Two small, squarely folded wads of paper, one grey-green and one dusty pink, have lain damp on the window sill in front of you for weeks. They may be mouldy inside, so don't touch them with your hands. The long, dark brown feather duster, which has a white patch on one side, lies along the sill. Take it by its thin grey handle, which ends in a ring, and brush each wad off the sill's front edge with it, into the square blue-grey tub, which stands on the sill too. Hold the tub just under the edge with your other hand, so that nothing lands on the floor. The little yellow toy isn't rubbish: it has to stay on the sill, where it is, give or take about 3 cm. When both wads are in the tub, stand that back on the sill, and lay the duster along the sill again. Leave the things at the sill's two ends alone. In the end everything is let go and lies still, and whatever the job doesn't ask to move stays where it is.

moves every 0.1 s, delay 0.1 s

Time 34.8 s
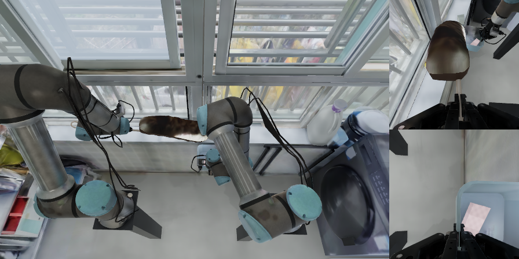C559 R521836378500599514503486599004 L407752404539591510524500403006

R524500498 L522501498500498500494
R524500498 L523501498
R524500498 L523501498500497500494
R525500498 L523501498
R525500498 L523501498
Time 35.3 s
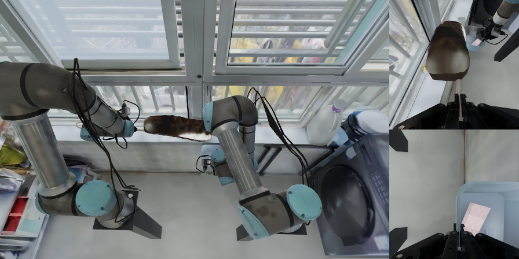C559 R528836378500599514503486599004 L414752404539591511526500403006

R525500498 L523501498
R524500498 L522501498499498500494
R524500499 L522501498
R524500499 L522501497499498500494
R524501499 L523501497500498500494
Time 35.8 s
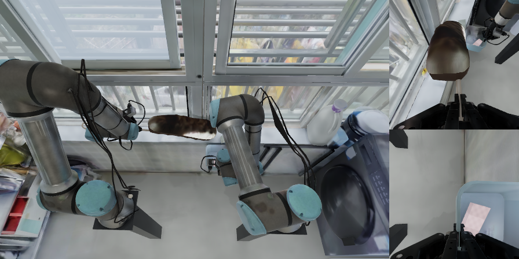C559 R536836378500599514503486599004 L421752404539591511528500404006

R524501498 L523502497500497500494
R524501498 L523502497
R524500498 L523502498
R525500498 L523501498500498500494
R524500498 L522501498
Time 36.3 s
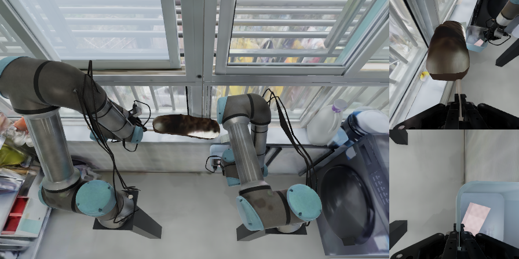C559 R543836378500599514503486599004 L428752403539591512530500405006

R523500498 L521501498500498500494
R522500498 L520501498
R521500498 L519501498499498500494
R519500498 L518501498
R517500498 L516501498499498500494
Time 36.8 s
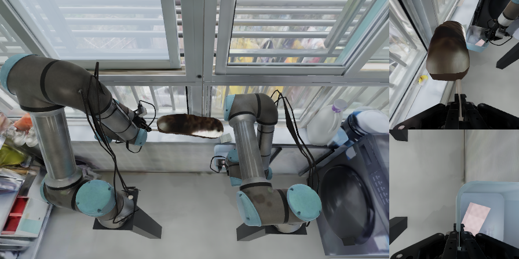C559 R550836378500599514503486599004 L434752403538591513531500405006

R516500499 L515501498
R514500499 L513502498
R513500499 L512502498500498500494
R511501499 L510502498
R510501499 L509501498
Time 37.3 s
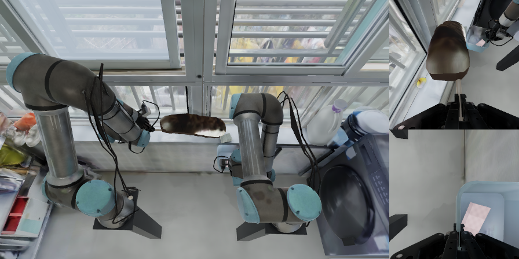C559 R555836377500599514503486599004 L438752403538591513533500405006

R508501499 L507501498
R506500499 L507501498
R505500499 L506501498
R504500499 L506501498
R504500499 L506501498500501500494
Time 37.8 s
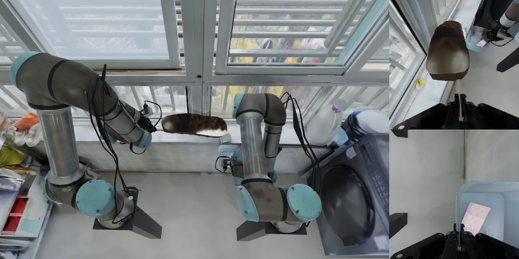C559 R558836377500599514503486599004 L441752403538591514533500406006

R503500499 L505501499
R503500499 L505501499
R503500499 L504501499
L504501499500504500494
L504501499499506500494
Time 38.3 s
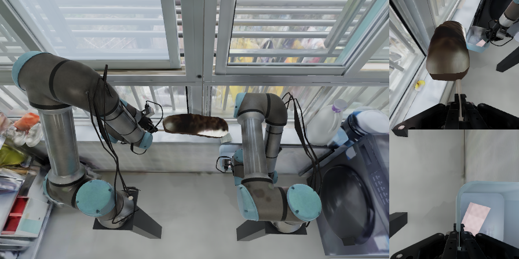C559 R559836377500599514503486599004 L442752403538591514533500405006

L503501499499506500494
L504501498499507500494
L504501499500507499494
L503500499500507499494
L503500499500506499494
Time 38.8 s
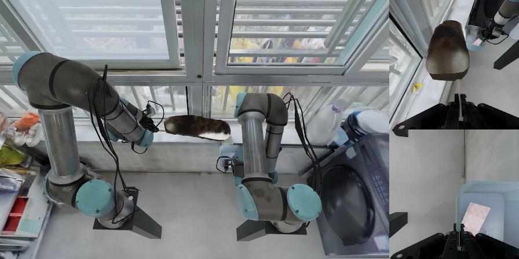C559 R559836377500599514503486599004 L444752403539592511526500404006

L503501499500506500494
L503501499500506500494
L503501499500505500494
L503500499500504500494
L502500499
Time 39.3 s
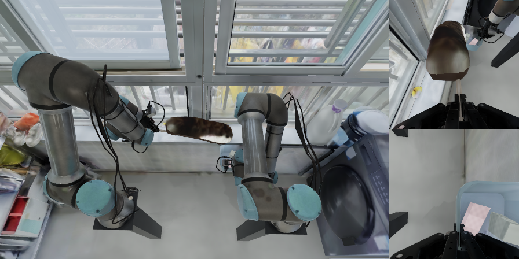C559 R559836377500599514503486599004 L445752403540591508520500402006

hold
hold
hold
hold
hold
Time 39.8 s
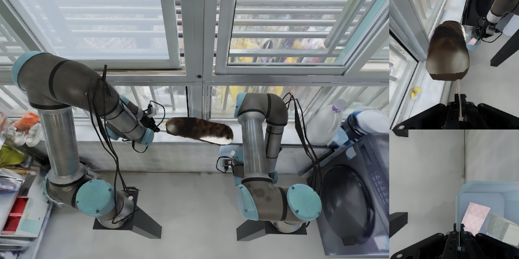C559 R559836377500599514503486599004 L445752403540591508518500402006

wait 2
R502498499 L494500501
R504496498 L488501501500499500494
R507495497 L482501501500498500494
R509493497 L478501502500497500494
R510493498 L476501501500497500494
R510492498 L476503502
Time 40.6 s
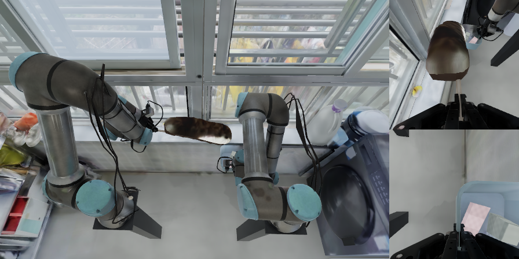C559 R560835376500599514503486599004 L442752403540591508519500402006

R510491499 L476505503499499501494
R510490499 L476507504
R510490499 L476509504
R510490499 L476510505499501502494
R510490499 L476510505
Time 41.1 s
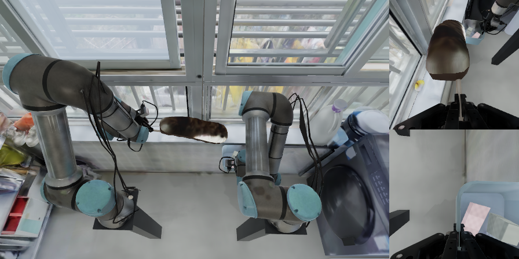C559 R563833375500599514503486599004 L435753404539592508520500402006

R510490499 L476510505
R509490499 L477510504500501502494
R508490499 L477510504
R508489500 L477510505500501502494
R507488500 L476510505
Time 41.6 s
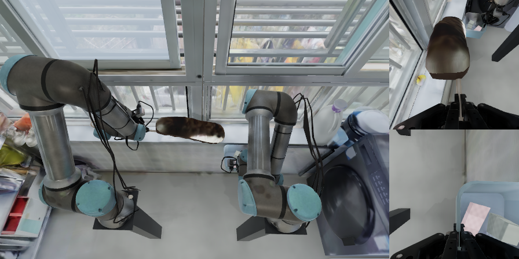C559 R566830375500599514503486599004 L429756405538592508519500402006

R507488501 L475511505499501503494
R507488501 L475511505499501503494
R507487501 L475511505499501503494
R507487501 L475511505
R507488501 L477510505499501502494
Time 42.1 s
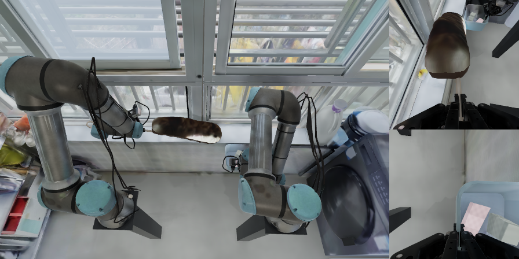C559 R568827374500599514503486599004 L422758406536593507518500402006

R507488502 L477510505
R507488502 L477511505500502502494
R507487502 L476511505
R507487502 L476511505
R506487501 L476511505500501502494
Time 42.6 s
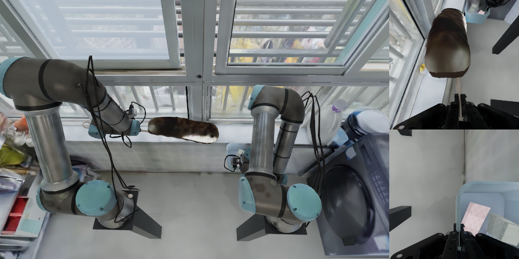C559 R570824374500599514503486599004 L415761408535593506516500401006

R506487501 L476511505499501502494
R506487501 L476511505
R506488502 L477511505499501502494
R506488502 L477511505
R506488502 L477511505499501502494
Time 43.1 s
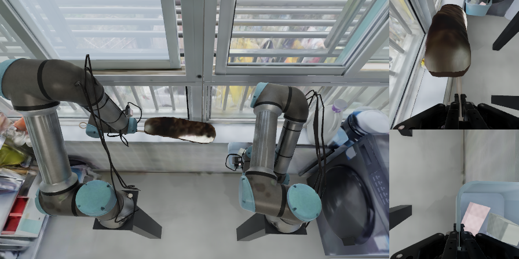C559 R571820375500599514503486599004 L409764410534594505515500401006

R506488501 L476511505500502502494
R506487501 L476511505500502503494
R506487501 L476512505500502503494
R507487501 L476512505
R507487501 L476512505
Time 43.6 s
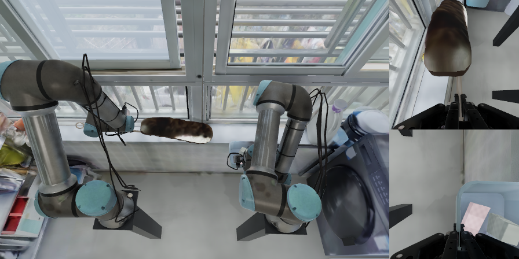C559 R573817375500599514503486599004 L402767411532595505513500401006

R506488501 L477511504499501502494
R506488501 L477511504
R506488501 L477511504
R506488501 L476512505499501502494
R506487501 L476512505
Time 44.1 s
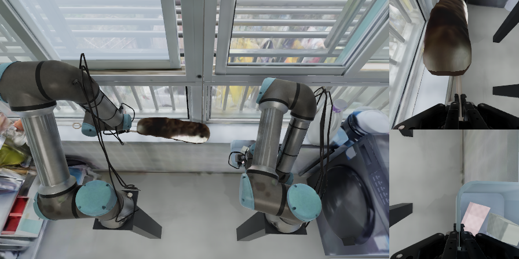C559 R575813375500599514503486599004 L396770413530595504512500401006

R507487501 L476512505500501503494
R507487501 L476512505
R507487502 L476512505500501503494
R506488502 L477512505
R506489502 L477512505499501502494
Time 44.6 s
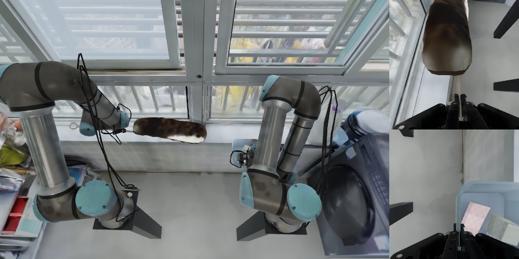C559 R577810375500599514503486599004 L389773414528596504511500401006

R507489503 L477512505
R507489503 L477512504499502502494
R508489504 L477512504
R508489504 L477512504
R508490505 L477511504500501502494
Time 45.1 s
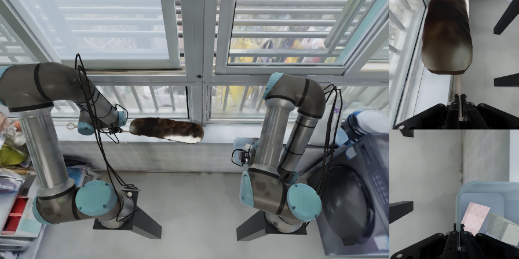C559 R579806376500599514503486599004 L383776416527596503510500400006

R508491506 L477512505500501502494
R508491507 L477512505500501503494
R509492507 L477512505
R509492508 L477512505499501503494
R509493508 L477513505
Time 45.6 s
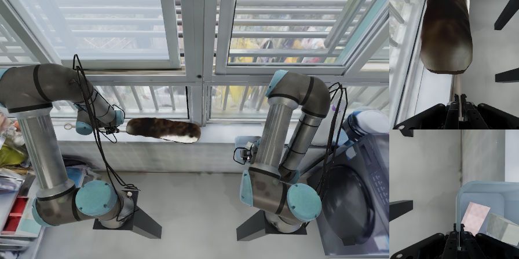C559 R581804377500599514503486599004 L376779418525597503508501400006

R508493508501501500495 L477512504
R508494509 L477513504499501502494
R508496510 L477513504
R509497511 L477513504500502502494
R509497512500501500495 L477513505
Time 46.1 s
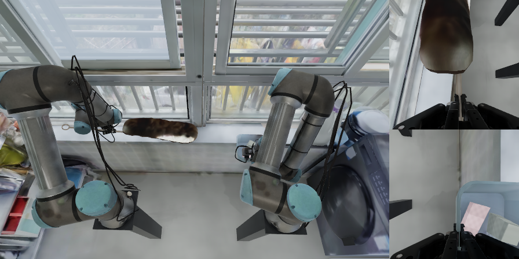C559 R583802380500599514503486599004 L370782419523597502507500400006

R509498512 L477513505500502503494
R509498513500502500495 L477513505
R509498513 L477513504
R509498512 L478512504
R509498512 L478512504499501502494
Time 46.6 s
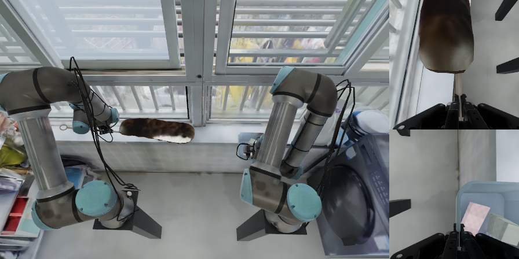C559 R585802383500599514505486599004 L363786421521598502505500400006

R509498512 L478513504
R509499512500501499495 L477513504499501503494
R509499512 L477513504
R509499513500501500495 L477513504
R509499513 L477513504500501502494
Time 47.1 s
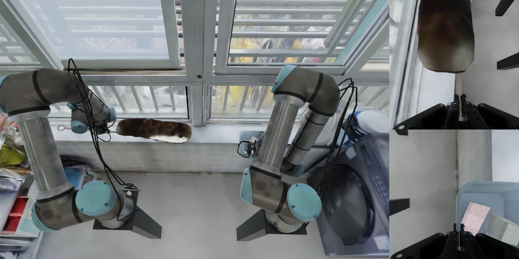C559 R588802386501599514505486599004 L357789422519598501504500400006

R509499513501502500495 L477513504
R509499512 L478513504500501502494
R508499512 L478513504500501502494
R508499512 L478514504499501503494
R508500513 L478514504499501503494
